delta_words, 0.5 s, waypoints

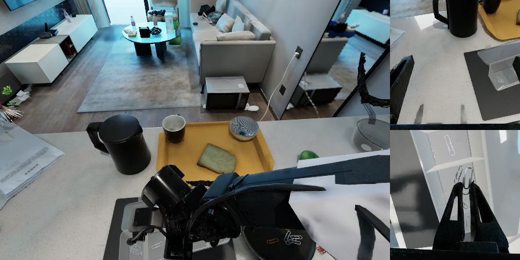R -51 456 99, -35 93 11, 5 -10 99, 7. L -285 288 -23, 7 26 96, 99 8 -9, 101. Camera 573, 0 74 68, 100 0 0

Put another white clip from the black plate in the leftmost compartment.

R left 99 down 38 near 16 cw 10 tipleft 5 close 7 L down 3 tipaway 0
